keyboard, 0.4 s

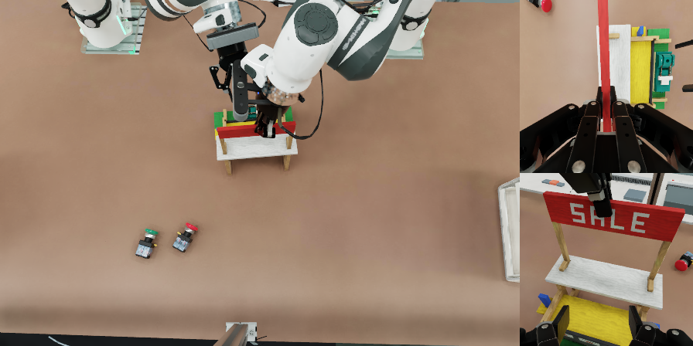R -44 808 508, 25 65 -72, -94 0 -33, 68. L -4 751 385, -24 97 -2, -5 0 100, 11. Camera 1033, 0 94 34, 100 0 0

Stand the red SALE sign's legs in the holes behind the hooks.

R> x1 L> f8 x11
